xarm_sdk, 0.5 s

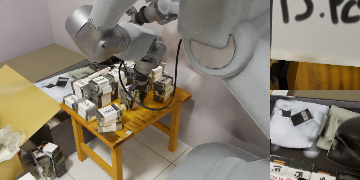R 542 -196 256, 81 14 -57, 16 -99 -2, 100. L 336 -94 22, 17 -1 -98, -10 -100 0, 57. Camera -244 595 679, 54 -64 -55, -76 -65 0
right.set_servo_cartesian([542.3, -195.7, 255.7, -178.0, -55.5, 7.3])
right.set_gripper_position(850)
left.set_servo_cartesian([336.2, -94.2, 21.9, -179.9, -10.0, -5.6])
left.set_gripper_position(484)

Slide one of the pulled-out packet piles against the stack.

left.set_servo_cartesian([375.7, -98.2, 21.5, -179.9, -11.4, -4.7])
left.set_gripper_position(476)
